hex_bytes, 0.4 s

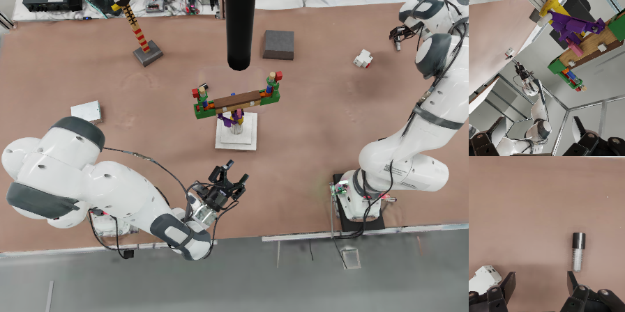R 788 1043 918, -4 94 33, 99 -2 15, 68. L 18 902 230, 62 -11 77, -60 -70 39, 84. Camera 1164, 0 96 29, 100 0 0

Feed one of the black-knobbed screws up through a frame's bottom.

728A6C8B57C881F88B2F47F8808811800800800007
